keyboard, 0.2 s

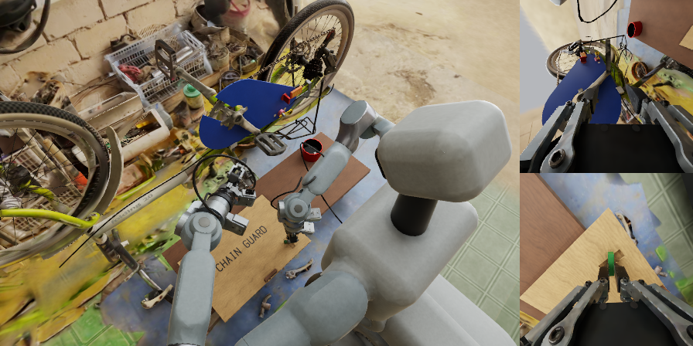R 113 1261 498, -1 100 0, 9 0 -100, 10. L -54 840 571, 28 35 89, -31 91 -26, 49. Camera 1436, 0 84 55, 100 0 0

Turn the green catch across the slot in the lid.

R> d1 w1 x10
